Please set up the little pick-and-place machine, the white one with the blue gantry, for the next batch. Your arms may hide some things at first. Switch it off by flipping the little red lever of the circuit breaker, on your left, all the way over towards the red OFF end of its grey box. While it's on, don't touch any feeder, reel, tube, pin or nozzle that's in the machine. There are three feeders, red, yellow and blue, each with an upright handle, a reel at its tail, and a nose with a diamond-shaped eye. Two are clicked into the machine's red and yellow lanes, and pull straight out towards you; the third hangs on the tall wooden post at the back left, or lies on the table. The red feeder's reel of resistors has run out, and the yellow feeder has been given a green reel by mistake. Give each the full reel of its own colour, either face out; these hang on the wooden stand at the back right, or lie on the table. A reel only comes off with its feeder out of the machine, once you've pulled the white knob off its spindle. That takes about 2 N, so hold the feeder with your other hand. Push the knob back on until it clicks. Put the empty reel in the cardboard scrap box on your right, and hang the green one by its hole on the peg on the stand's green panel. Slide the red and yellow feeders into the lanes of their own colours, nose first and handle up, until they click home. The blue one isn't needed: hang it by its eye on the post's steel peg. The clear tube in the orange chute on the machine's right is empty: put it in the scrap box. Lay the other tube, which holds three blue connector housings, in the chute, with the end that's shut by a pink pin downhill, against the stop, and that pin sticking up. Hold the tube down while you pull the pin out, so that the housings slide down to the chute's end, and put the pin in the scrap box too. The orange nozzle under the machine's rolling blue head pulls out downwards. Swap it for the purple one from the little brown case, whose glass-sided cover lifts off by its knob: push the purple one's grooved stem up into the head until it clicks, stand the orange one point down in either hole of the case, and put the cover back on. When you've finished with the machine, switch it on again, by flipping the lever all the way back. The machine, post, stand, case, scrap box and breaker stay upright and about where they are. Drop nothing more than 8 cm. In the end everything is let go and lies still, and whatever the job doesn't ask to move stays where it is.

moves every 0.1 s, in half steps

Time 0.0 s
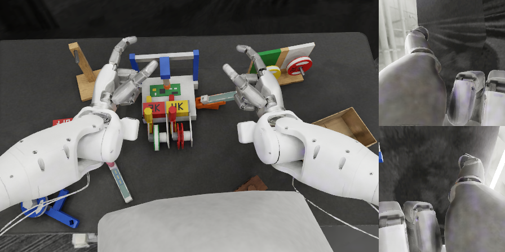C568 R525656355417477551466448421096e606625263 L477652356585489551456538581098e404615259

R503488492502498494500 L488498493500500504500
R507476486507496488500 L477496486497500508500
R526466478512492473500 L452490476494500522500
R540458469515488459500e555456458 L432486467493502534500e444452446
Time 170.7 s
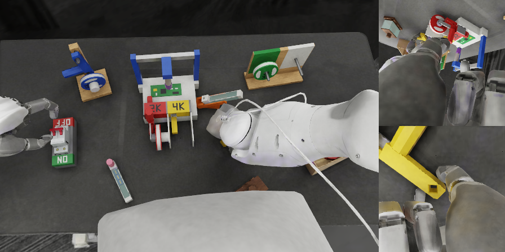C568 R527708326530595502549486414031e568590285 L428654315537591519515474596034e383589214

R500502498500500500476e510508501
R498500500500500500492e510506499
R500502500498500500492
R500500500500500500492
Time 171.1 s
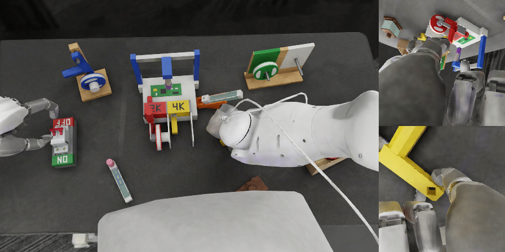C568 R527708326530595501549486414018e569591285 L428654315537591519515474596034e383589214

hold
hold
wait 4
R500486500 L514498497
R500470500 L528496496500502500500
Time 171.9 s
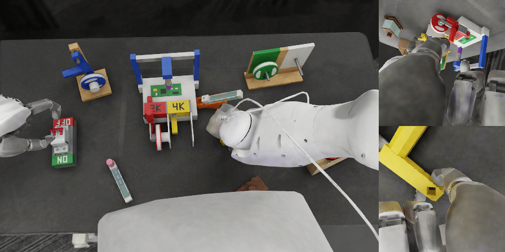C568 R527706326530595502549486414018e570589285 L430654315537591519515474595034e383589214

R500462500498502500490 L555488492502506504500
R500462500 L577482488501508508500
R498460500487514507490 L599476487501512512500
R494460498475524512490 L619472485503516516500
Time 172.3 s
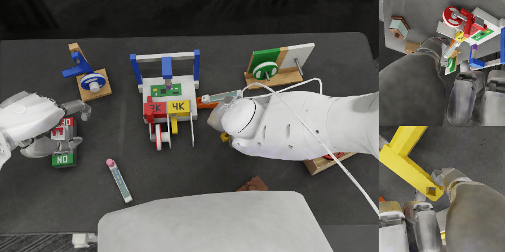C568 R527698325526596492543481412018e573584283 L449650312532593517524475594034e383590219

R488454497465536515490 L627470486503520518500
R481446493456544521490 L629470488502524522500
R479446492454548525490 L633474486502526526500
R481452493452550526490 L633478486502528528500
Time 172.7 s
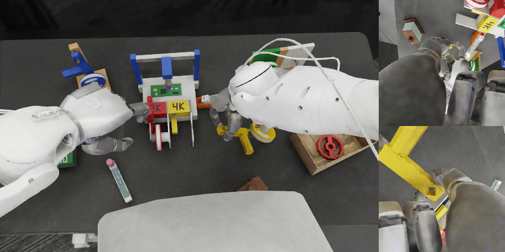C568 R522686324501589455517456412018e579584282 L477644309517598513545480587034e388591238

R481458491450550528490 L632484484502530530500
R483460491450550528490 L632488480502530532500
R485464491452550528490 L616498479502530530500
R485468491452552528490 L600506478500528528500
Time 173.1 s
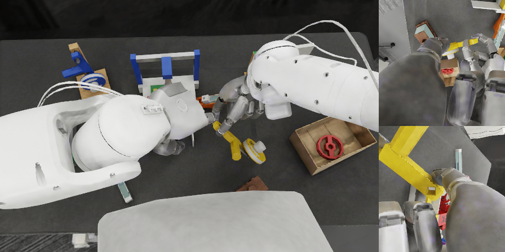C568 R518678322461563433499427432018e584589281 L503643306496599513565493575034e404590264

R487470491454552531490 L574516482500524526500
R489472491456552531490 L555524484500520524500
R489476491456554529490 L531526490501514516500
R489476491456554527490 L510524497501508508500e523480512
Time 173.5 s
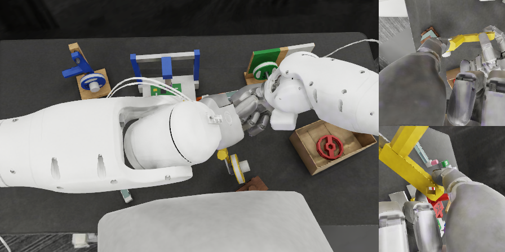C568 R515671320423526442497407463018e593594278 L512648303483598514575503566034e417588274

R489478491460548523490 L502512500e510478503
R491480491466544522490
R491482491473536516490
R492482493479528510490e515488489
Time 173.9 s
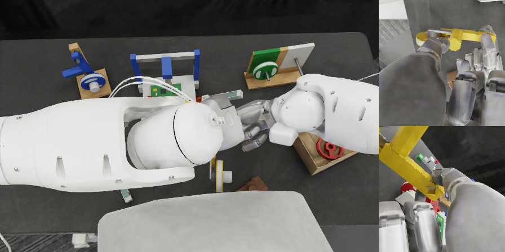C568 R513667318406502465503401487018e600595274 L512648303482597515575504566034e418586274

R492484495485518509490e506482494
R494488498492512505490 Le502484500
R498494498496506502490 Le502484500
hold
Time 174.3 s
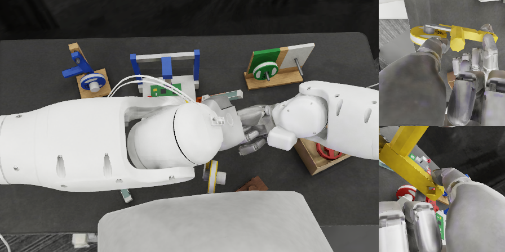C568 R512665318404497472505400492018e602593273 L512649303483597515575504566034e419584274

hold
hold
hold
hold
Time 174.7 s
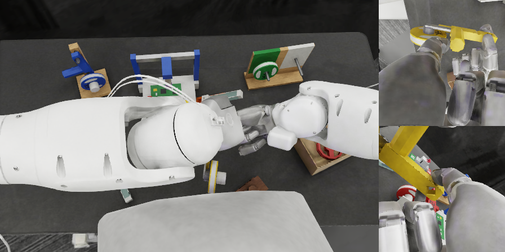C568 R512665318404497472505400492018e602593273 L512649303482597515575504566034e418584274

hold
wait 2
L496506500499504492500
L494514502499508484500
L490518503499510482500
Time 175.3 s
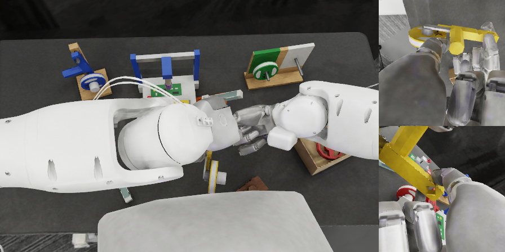C568 R512665318404497472505400492018e602593273 L512650303491598515578498562034e415586272

L490520501500510480500
L492524501499506486500
L496526504500502494500
L500526504
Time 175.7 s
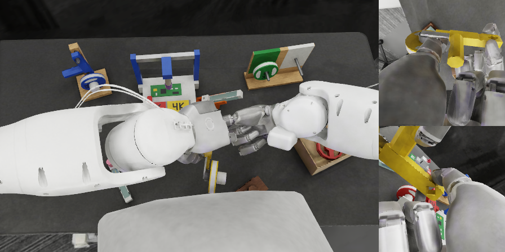C568 R512665318404497472505400492018e602593273 L511655304500599515580491559034e411589270

L500524504
L500514502500500500474
L500504500500500500474
L500500502500500500493
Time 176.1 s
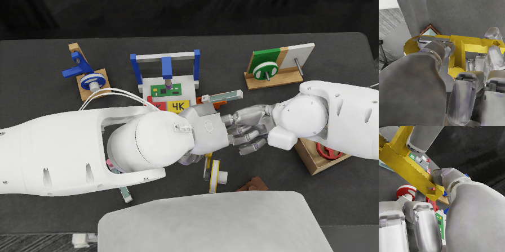C568 R512665318404497473505400492018e602593273 L511658304500599515580491559018e411590270

L500500502500500500494
L500500500500500500494
hold
hold
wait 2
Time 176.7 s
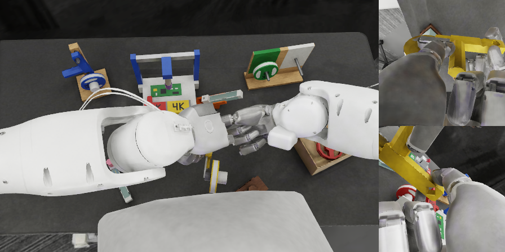C568 R512665318404497473505400492018e602593273 L511658304500599515580491559018e411590270

R500500500500500500519
R500500500500500500519
R498500500500500500512
hold
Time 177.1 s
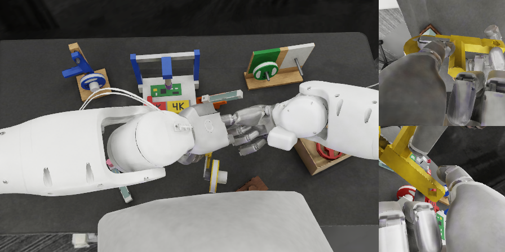C568 R512665318404497472505400492032e602593273 L511658304500599515580491559018e411590270

hold
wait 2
R514500505
R527502508
R537502509
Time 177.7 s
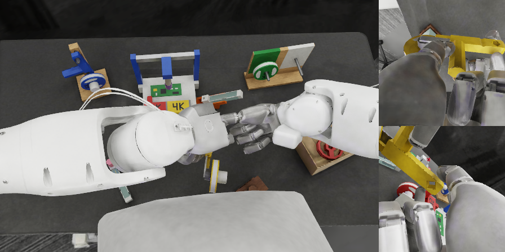C568 R515665319404497472505400492032e602593272 L511658304500599515580491559018e411590270

R541500511
R531500514506496496500 L490508503
R517500513514492495500e487482507 L481518507500496500490
R504498528527486490500e471478518 L471538518498490502490
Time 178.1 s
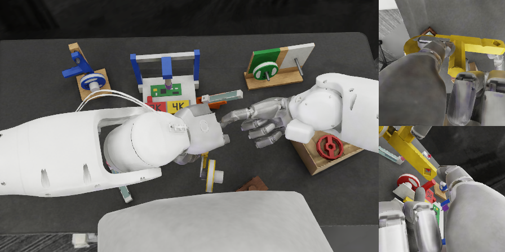C568 R521665323405503468502401484033e601592272 L508661305500599514579491561018e410591269

R495496546537478483500 L464554527498488504490
R481494561550472480500 L455572535496486506490
R473494570556468476500 L451584540493484508490
R467494570558468472500 L457580535493486508490
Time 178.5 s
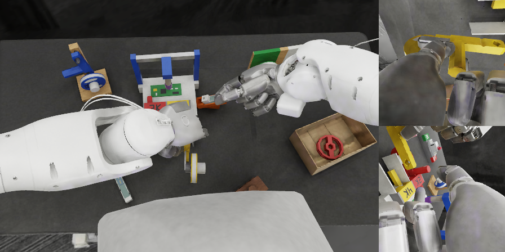C568 R517664336417534456493416447033e590588278 L498677314494599511572497570018e410596269

R464494572558468470500 L462572529494488506490
R462494573558470470496 L472558524494492504490
R460496573559470468500 L478548522494494504490
R460494573559472468500 L489532517
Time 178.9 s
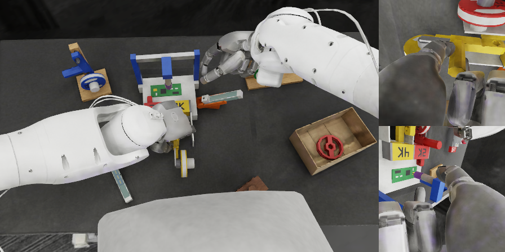C568 R509663353440571464493450414031e575586283 L492689319490599506567502574018e412600271

R460494575558474470500 L497518512
R465496570552478474500 L500508506
R467500562546482477500
R474506548535486483500
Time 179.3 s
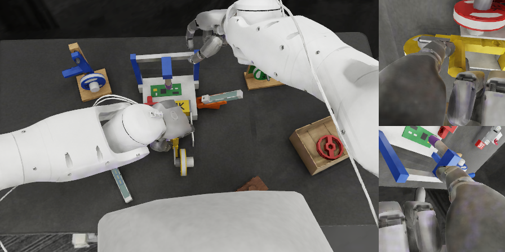C568 R503662366458589485501484401031e563586285 L492690320490599505567503574018e413601271

R477510534529488486500
R484512521521492490500e492520503
R489512509513496493500e504518502
R500506504506498498500
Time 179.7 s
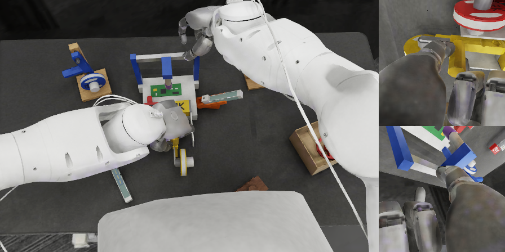C568 R499665372466594498507500400031e559590285 L492690320490599505567503574018e413601271

hold
hold
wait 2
R496512500 L498506506500496500490
R490524497 L497512512498494498490
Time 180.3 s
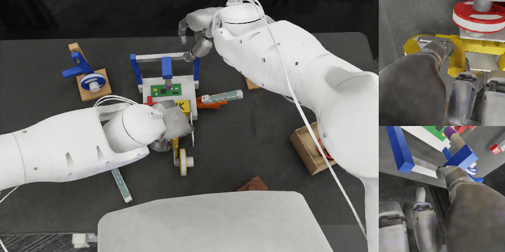C568 R499666372466594498507501400031e560591286 L492691321490599505566503575018e414602271

R486528497 L499508516
R488528499 L499504516
R490526497 L499500518
R492522497 L498500520
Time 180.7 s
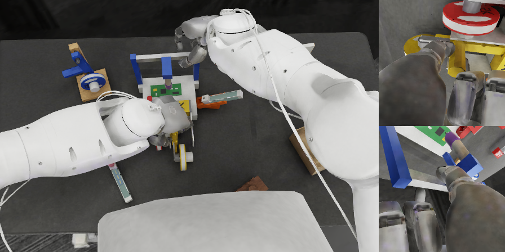C568 R497672371466594498507500400031e557596286 L491692324491599504565503576018e415603272

R496510500500500498470e506520500 L500500528
R498502500500498500470e510514501 L497500536
R504502500498500500492 L497500538
R502500500500500500492 L497498538
